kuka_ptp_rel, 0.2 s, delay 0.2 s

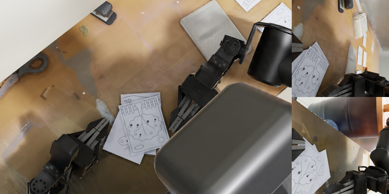R joints 25 -33 11 -120 1 -2 75, 180 -65 35, -18 89 -41, 98 20 0, 2. L joints 15 43 -20 -120 12 10 -44, 286 60 34, 19 -89 -41, -98 -21 0, 2. Camera 90 102 1043, 18 -15 -97, -66 -75 0

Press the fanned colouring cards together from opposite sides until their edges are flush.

R: PTP_REL {A1 -0.61, A2 0.29, A3 0.45, A4 1.85, A5 0.17, A6 -1.36, A7 -0.09}
R: GRIP(1.2)
L: PTP_REL {A1 -0.40, A2 -0.48, A3 -0.52, A4 1.37, A5 -0.40, A6 -0.99, A7 -0.07}
L: GRIP(1.5)
